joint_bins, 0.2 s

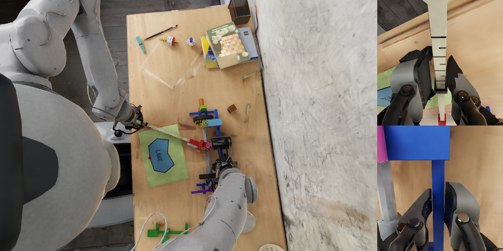R joints 16 -96 -72 -68 10 -27 -1, 444 -4 44, 0 41 -91, 100 -1 0, 13. L joints 67 -29 -5 -133 -132 -51 50, 126 185 20, 16 -8 -98, 45 89 0, 11. Camera 310 -26 949, 2 19 -98, 99 -10 0

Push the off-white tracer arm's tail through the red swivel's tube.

128 128 128 128 128 128 128 0 128 126 125 129 129 129 131 0
